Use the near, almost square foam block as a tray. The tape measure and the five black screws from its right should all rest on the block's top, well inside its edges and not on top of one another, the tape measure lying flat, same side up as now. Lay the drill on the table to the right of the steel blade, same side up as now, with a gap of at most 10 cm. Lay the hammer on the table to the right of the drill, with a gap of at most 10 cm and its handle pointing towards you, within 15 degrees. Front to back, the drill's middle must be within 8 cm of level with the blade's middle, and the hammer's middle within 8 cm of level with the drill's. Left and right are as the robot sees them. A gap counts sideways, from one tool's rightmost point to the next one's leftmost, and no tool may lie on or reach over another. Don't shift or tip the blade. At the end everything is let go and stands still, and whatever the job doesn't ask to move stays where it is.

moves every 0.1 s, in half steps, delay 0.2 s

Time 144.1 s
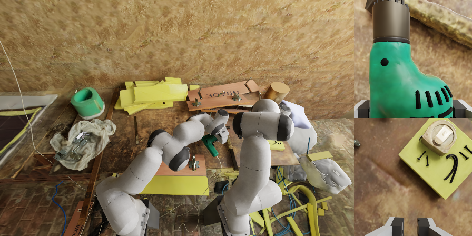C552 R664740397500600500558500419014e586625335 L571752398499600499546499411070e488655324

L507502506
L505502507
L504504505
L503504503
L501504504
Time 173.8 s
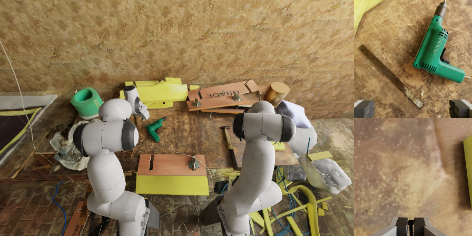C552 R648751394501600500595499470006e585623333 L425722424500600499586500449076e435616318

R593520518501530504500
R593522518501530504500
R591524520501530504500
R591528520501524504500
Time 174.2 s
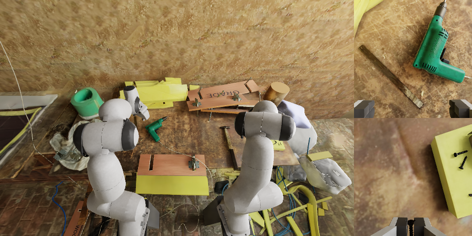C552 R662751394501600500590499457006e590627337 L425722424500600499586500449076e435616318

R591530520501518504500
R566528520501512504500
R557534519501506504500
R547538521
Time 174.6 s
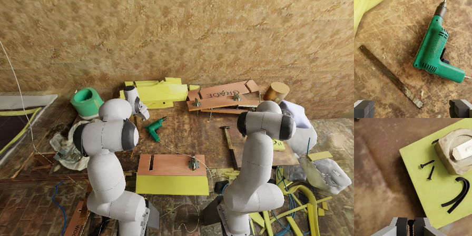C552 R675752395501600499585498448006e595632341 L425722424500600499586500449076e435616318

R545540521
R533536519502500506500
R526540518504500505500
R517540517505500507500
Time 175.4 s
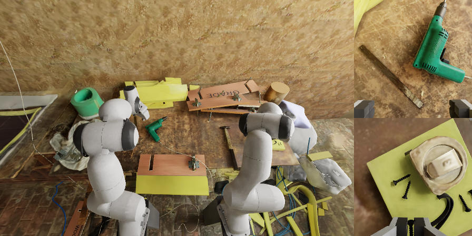C552 R684758395502600497584497446006e600640346 L425722424500600499586500449076e435616318

R506532515507498506500
R502528512506498504500
R501522508506498504500
R501518508506498504500
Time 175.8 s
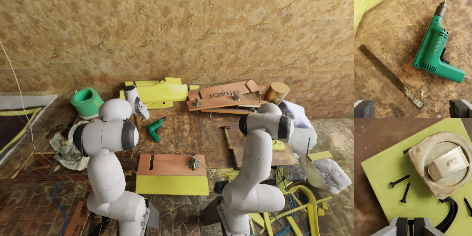C552 R684761396501600497584497446006e601641347 L425722424500600499586500449076e435616318

R501518508506498504500
R501516508506498504500
R501516508506498504500
R501516508506498504500
R501516508506498504500
R501516508506498504500
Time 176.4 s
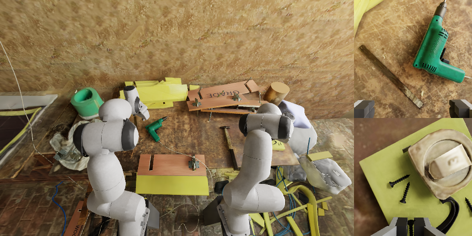C552 R684761396501600497584498446006e601642347 L425722424500600499586500449076e435616318

R503512507
R505506507
R504502505
R501498504
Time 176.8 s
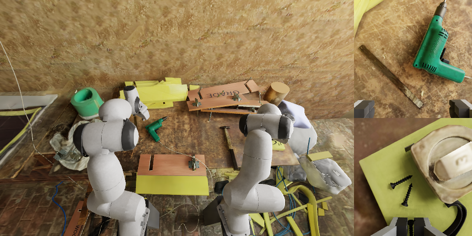C552 R684763396499600499585500447006e602643348 L425722424500600499586500449076e435616318

hold
hold
hold
hold
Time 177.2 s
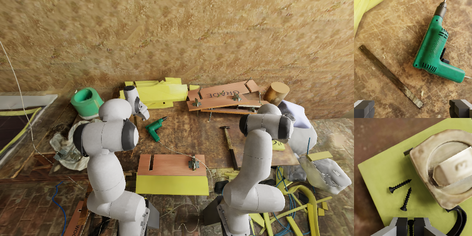C552 R684763397499600500585500447006e602643348 L425722424500600499586500449076e435616318

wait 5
R497498499500500500514
R497498499500500500510
hold
hold
hold
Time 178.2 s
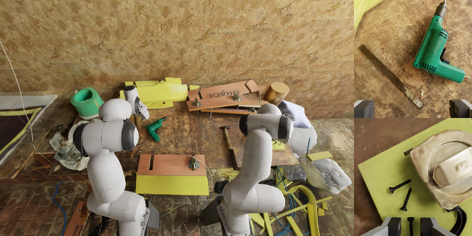C552 R684763397499600500585500447013e602643348 L425722424500600499586500449076e435616318

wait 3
R497472499
R495446498
R484420498
R472402494
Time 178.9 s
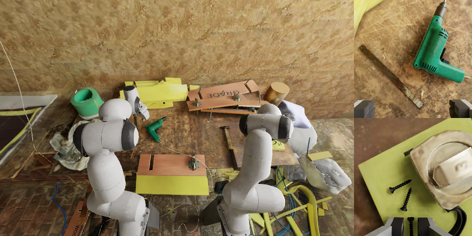C552 R684762397500600500585500447014e601642347 L425722424500600499586500449076e435616318

R447406486498496501500
R427418479496490500500
R410440473494486500500
R400456470494484500500
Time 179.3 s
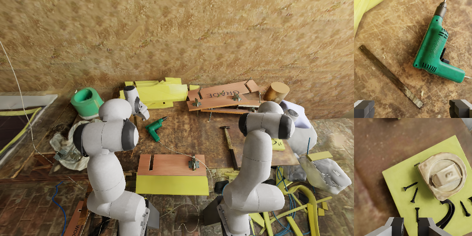C552 R681750399500600502586501449014e597635343 L425722424500600499586500449076e435616318

R398470469495482498540
R400480470497482497540
R402484469499480496540
R405486470499480496519
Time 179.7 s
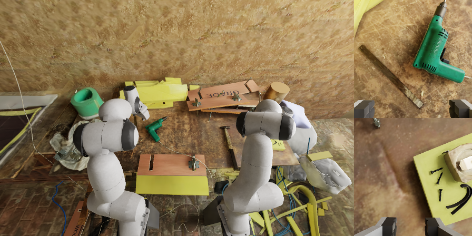C552 R664746397498600501591502458057e590627337 L425722424500600499586500449076e435616318

R405486470499478496507
R406486472499476496500
R406484474499476496500
R406484474500476496500
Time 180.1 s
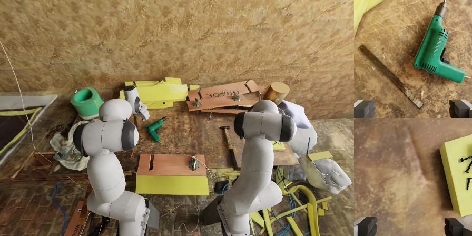C552 R651746396498600500594502467070e585622332 L425722424500600499586500449076e435616318

R409484475500478496500
R407486476500478496500
R407486476500478496500
R408486478501478497500
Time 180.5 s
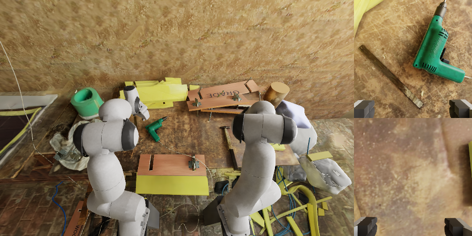C552 R637746394498600499598502478070e581618327 L425722424500600499586500449076e435616318

R408484478503480497500
R409484480503480497500
R413484480503482497500
R423486483503482497500
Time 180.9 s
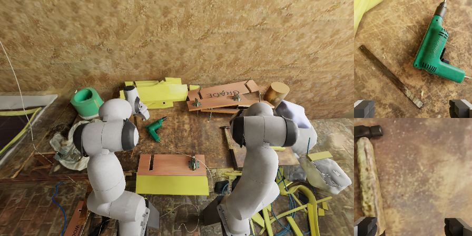C552 R623746392499600498599501490070e578615322 L425722424500600499586500449076e435616318

R436486484503486497500
R461486487504490499500
R470486488504494499500
R475488490
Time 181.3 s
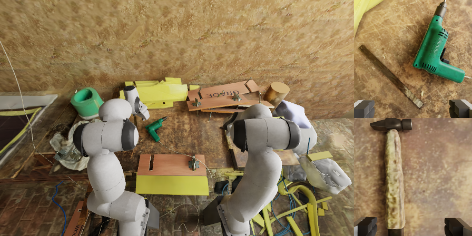C552 R612745391499600498600501498070e577613318 L425722424500600499586500449076e435616318

R473488491
R473488491
R474488493
R476488494503498497500
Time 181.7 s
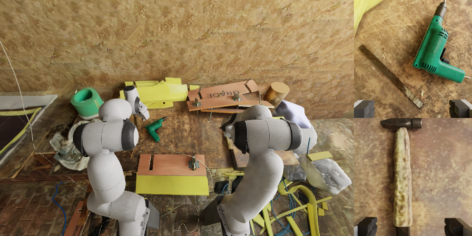C552 R608745390498600498600502499070e576612316 L425722424500600499586500449076e435616318

R478488493
R478488493
R484488493
R490488495
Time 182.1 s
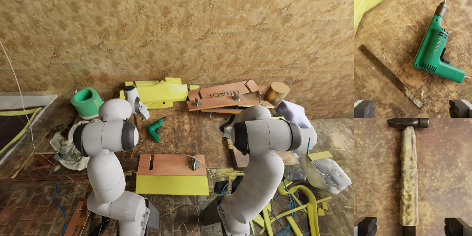C552 R605745390499600498600501499070e576612315 L425722424500600499586500449076e435616318

R496488495
R498488494
R498488494
R498488494
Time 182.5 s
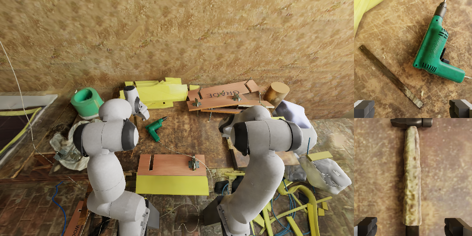C552 R604745390499600498600501500070e576611314 L425722424500600499586500449076e435616318

R496488495
R497492497
R497496499
hold
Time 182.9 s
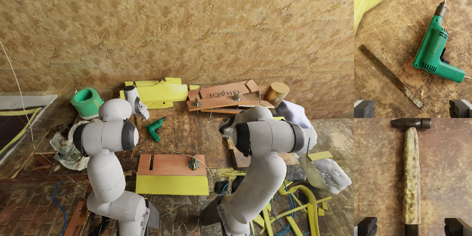C552 R604744389499600500600501500070e577610313 L425722424500600499586500449076e435616318

hold
R503502501
R503502501
R503502501
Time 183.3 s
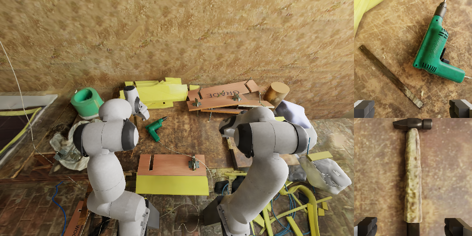C552 R604744389499600500600501500070e578610312 L425722424500600499586500449076e435616318

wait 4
R503524501
R503548501
R504572500
R508592499
R513602499497496497500
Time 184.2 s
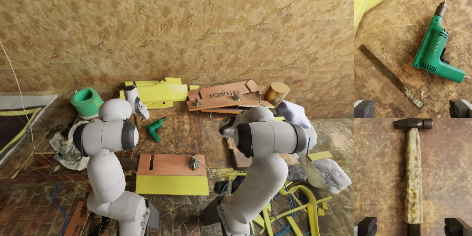C552 R603747389498600501600502499070e576612316 L425722424500600499586500449076e435616318

R513600501
R512580508
R508568514
R506558517
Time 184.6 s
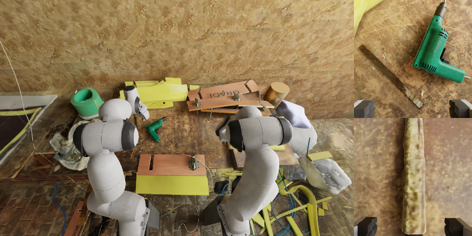C552 R604758386501600500600499501070e573617324 L425722424500600499586500449076e435616318

R505554518
R505546518
R504544516
R504542516
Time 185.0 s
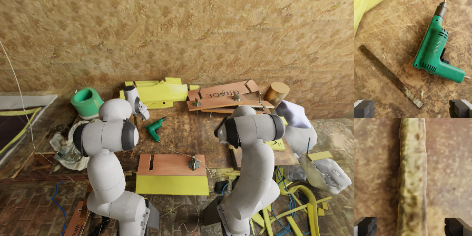C552 R604763386501600499600499501070e572620328 L425722424500600499586500449076e435616318

R503542514
R503542514
R503536514
R502532510
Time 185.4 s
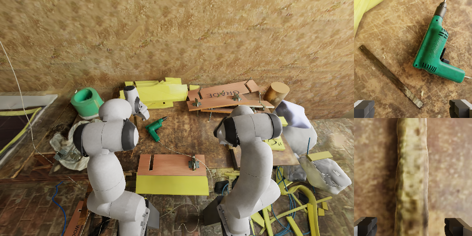C552 R604766387501600499600499501070e572622331 L425722424500600499586500449076e435616318

R500526506
R500524506
R500522506
R500520506
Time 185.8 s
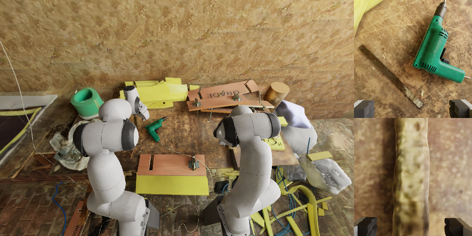C552 R604767387501600499600499501070e572623332 L425722424500600499586500449076e435616318

R500520506
R500520506
R500520506
R503520507
R504516509
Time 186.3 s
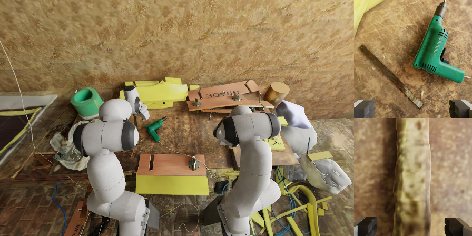C552 R604768386500600499600500501070e573623333 L425722424500600499586500449076e435616318

R503510507
R500504506
hold
R498496501
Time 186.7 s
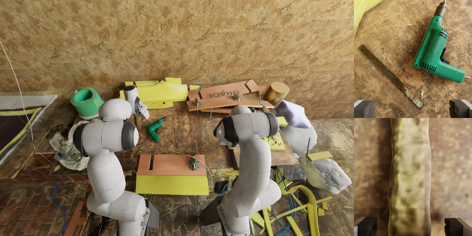C552 R604770387500600499600500501070e573625335 L425722424500600499586500449076e435616318

R497494499
R499494496
R499494496
R499494496
R499494496
R499494496
R499494496
R499494496500500500460
R499494496500500500460
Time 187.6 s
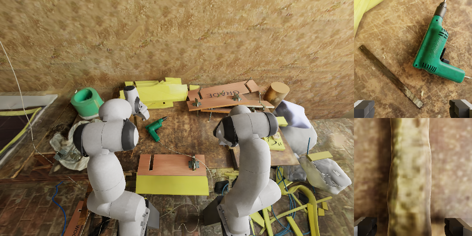C552 R604770388500600499600500501070e573626335 L425722424500600499586500449076e435616318

R499494496500500500460
R499496496500500500461
R499496498500500500461
R499496498500500500461
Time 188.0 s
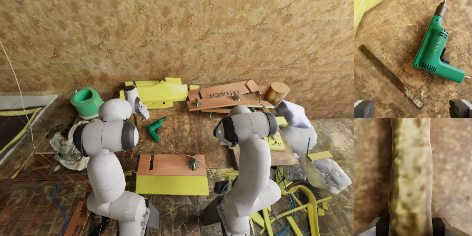C552 R604770388500600499600500501040e573626335 L425722424500600499586500449076e435616318

R499478498
R499462498
R497436499
R494414502
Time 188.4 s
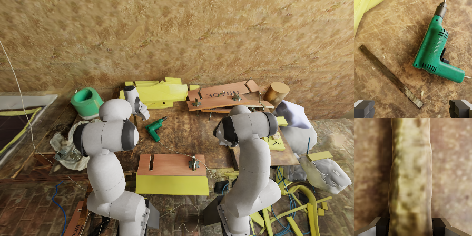C552 R605770387501600499600499501040e572624334 L425722424500600499586500449076e435616318

R490424502
R489444500
R490468497
R497482499
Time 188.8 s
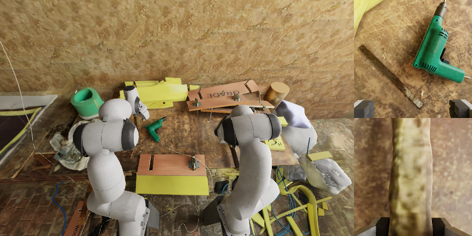C552 R604761388501600500600499501040e571621329 L425722424500600499586500449076e435616318

R501488502
R500490506
R498490507
R498492505
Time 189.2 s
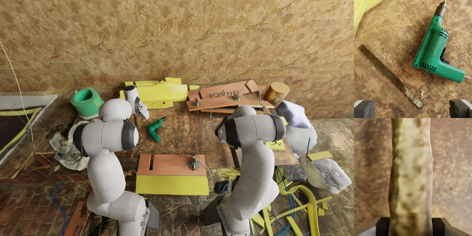C552 R604760387500600499600500501040e572619326 L425722424500600499586500449076e435616318

R500494504
hold
hold
hold
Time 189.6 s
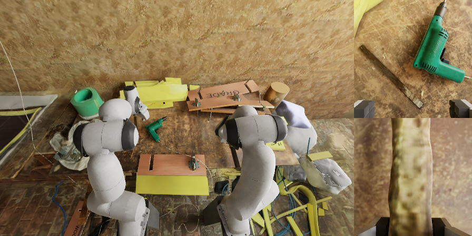C552 R604759387500600500600500501040e572618325 L425722424500600499586500449076e435616318

hold
R478492509
R458480518
R435470527
R420464533
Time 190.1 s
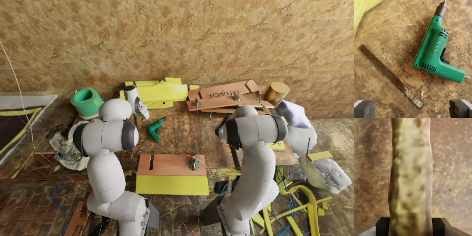C552 R601758388500600499600500501040e571617324 L425722424500600499586500449076e435616318

R413464536
R415466535
R417470534
R420472533
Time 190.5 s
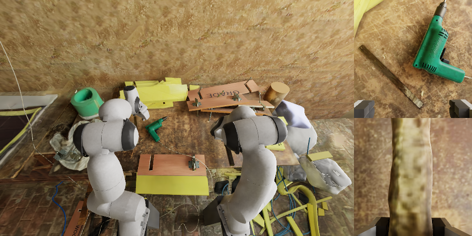C552 R590753391500600499600500501040e568615320 L425722424500600499586500449076e435616318

R420476531500498500490
R418478532
R415480531
R413482529
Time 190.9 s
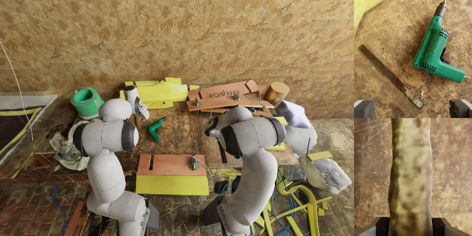C552 R577750394500600499600500501040e565614317 L425722424500600499586500449076e435616318

R412486528502498499490
R409488526
R409492525
R406494523
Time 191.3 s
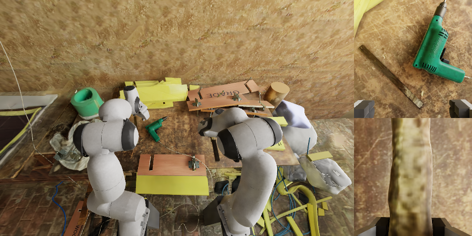C552 R564747396499600499600501502040e562614315 L425722424500600499586500449076e435616318

R404500524499496498490
R404504524
R404508524
R405514526
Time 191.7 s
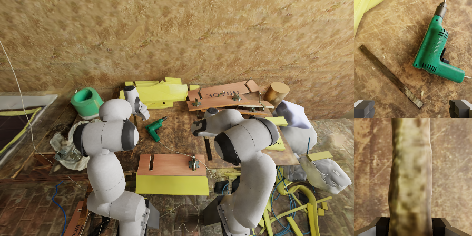C552 R550745397498600499600502503040e559614313 L425722424500600499586500449076e435616318

R406518528
R405522530502498493490
R402524536502498493490
R401526538500496494490
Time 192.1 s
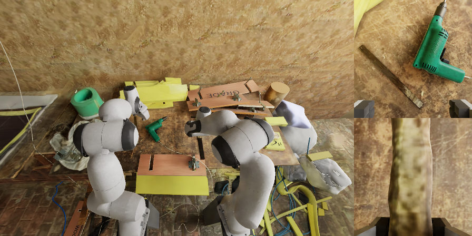C552 R537743398497600499600503503040e555615312 L425722424500600499586500449076e435616318

R401526543500496494490
R402528546
R405528554
R405528558
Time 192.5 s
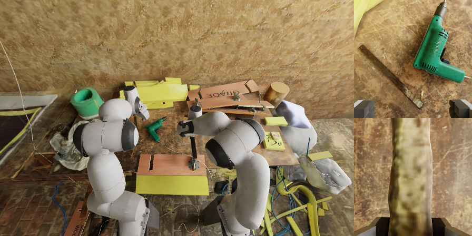C552 R524743401498600499600502504040e550619313 L425722424500600499586500449076e435616318

R411530571
R418532581
R433536592
R446540600499498498490
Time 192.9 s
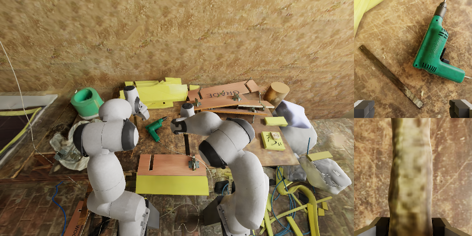C552 R511742409500600500600500505040e543624317 L425722424500600499586500449076e435616318

R458558602
R464574600
R468598583
R466612567495498504490
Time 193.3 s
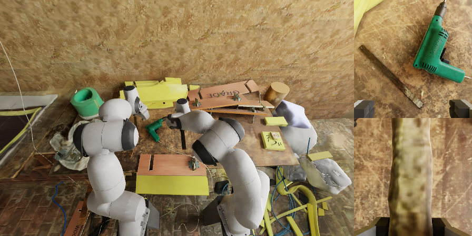C552 R508743420501600501600499505040e539631322 L425722424500600499586500449076e435616318

R468600545495496504490
R468598529495496504490
R471590520496496506490
R474584516497498508490
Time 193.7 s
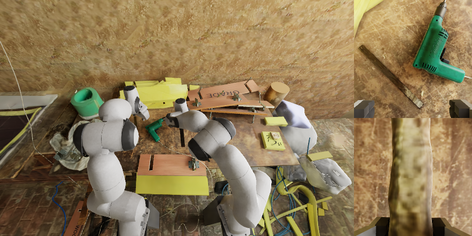C552 R507753427503600501600497505040e536640329 L425722424500600499586500449076e435616318

R476574516497498510490
R480570516497498510490
R482566514499496509490
R482564514499496509490
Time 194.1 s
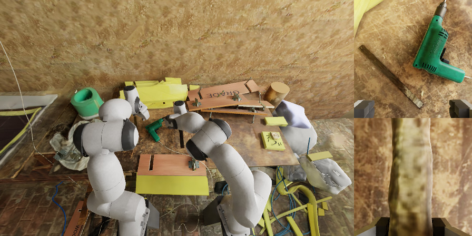C552 R506759427504600500600496505040e534645332 L425722424500600499586500449076e435616318

R481562512499498509490
R480558510499498509490
R482558509499498509490
R482560509499498509490
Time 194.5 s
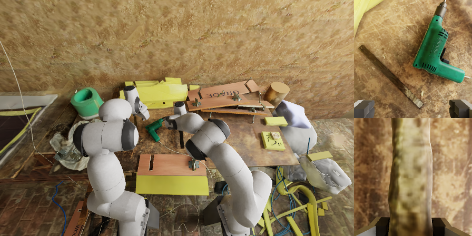C552 R506762428504600500600496505040e534647333 L425722424500600499586500449076e435616318

R482558509499498509490
R485554510499498509490
R485550510498498507490
R485546510497498508490
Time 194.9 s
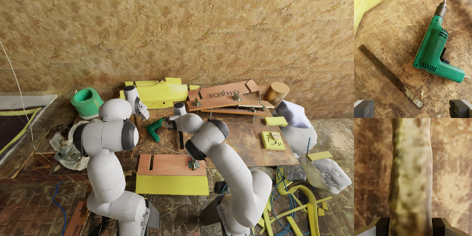C552 R506764428504600500600496505040e533648333 L425722424500600499586500449076e435616318

R484544508497498510490
R484542508497498510490
R483542506497498508490
R488540507498498507490
